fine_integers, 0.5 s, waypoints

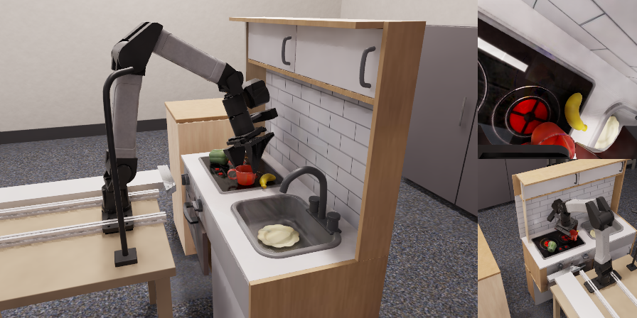R 337 -10 98, 29 -23 -93, 43 -84 34, 56. Camera 27 -908 491, 29 89 -36, 95 -31 0
33672,-1013,9825,27317,6997,3190,5645

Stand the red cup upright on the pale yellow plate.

30850,-3283,15643,26909,8623,3540,5186
